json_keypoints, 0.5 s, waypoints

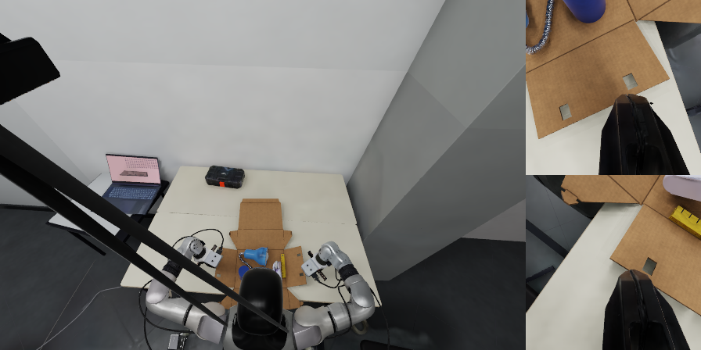R 214 -199 113, -27 35 -90, 81 59 -1, 0. L 223 215 121, -15 -40 -90, -93 37 -1, 0. Camera -79 -15 1034, 69 4 -72, 5 -100 0
{"right": {"points": [245.9, -241.0, 220.7, 205.8, -205.4, 112.9, 221.9, -193.6, 112.6]}, "left": {"points": [241.1, 263.3, 229.2, 213.3, 219.1, 120.7, 231.8, 211.7, 120.8]}}

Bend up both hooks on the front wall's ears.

{"right": {"points": [218.3, -215.3, 194.6, 160.8, -209.9, 88.9, 166.8, -190.8, 88.5]}, "left": {"points": [205.9, 242.0, 203.8, 154.6, 222.2, 96.6, 165.3, 205.3, 96.5]}}
